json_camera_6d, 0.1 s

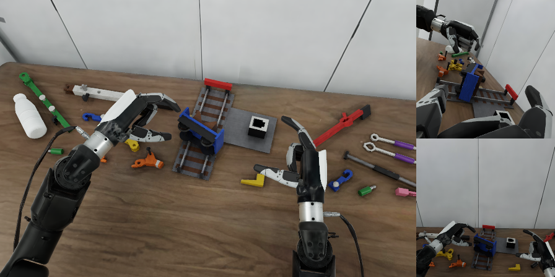R 137 10 699, -86 -46 23, 48 -88 5, 101, tips -16 89 179, -14 218 169, -12 129 110, -34 125 105, -51 127 109. L -81 -36 726, 92 30 24, 31 -95 1, 49, tips 55 120 171, 51 191 164, 41 132 105, 62 128 97, 78 128 96. Camera 759, -1 -47 -88
{"right": {"position": [0.137, 0.010, 0.699], "rotation": [-0.178, -0.157, -0.971, 0.478, -0.876, 0.054], "gripper": 0.101, "thumb": [-0.016, 0.089, 0.179], "index": [-0.014, 0.218, 0.169], "middle": [-0.012, 0.129, 0.110], "ring": [-0.034, 0.125, 0.105], "little": [-0.051, 0.127, 0.109]}, "left": {"position": [-0.081, -0.036, 0.726], "rotation": [-0.231, -0.067, 0.971, 0.305, -0.952, 0.007], "gripper": 0.049, "thumb": [0.055, 0.120, 0.171], "index": [0.051, 0.191, 0.164], "middle": [0.041, 0.132, 0.105], "ring": [0.062, 0.128, 0.097], "little": [0.078, 0.128, 0.096]}}

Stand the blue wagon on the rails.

{"right": {"position": [0.137, 0.010, 0.699], "rotation": [-0.179, -0.157, -0.971, 0.478, -0.877, 0.053], "gripper": 0.100, "thumb": [-0.016, 0.089, 0.179], "index": [-0.014, 0.218, 0.169], "middle": [-0.012, 0.129, 0.110], "ring": [-0.034, 0.125, 0.105], "little": [-0.051, 0.127, 0.109]}, "left": {"position": [-0.069, -0.043, 0.722], "rotation": [-0.325, -0.117, 0.939, 0.423, -0.906, 0.033], "gripper": 0.047, "thumb": [0.055, 0.120, 0.171], "index": [0.051, 0.191, 0.164], "middle": [0.041, 0.132, 0.105], "ring": [0.062, 0.128, 0.097], "little": [0.078, 0.128, 0.096]}}
